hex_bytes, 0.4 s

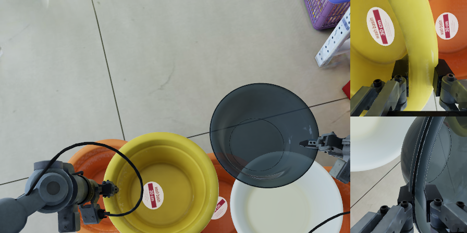R 315 1085 282, -57 78 25, -77 -61 17, 10. L -164 1211 190, 32 94 14, -94 33 -4, 22. Camera 1440, 0 95 31, 100 0 0

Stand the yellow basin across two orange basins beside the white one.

800800800800800800FFF820812881800800800FFF
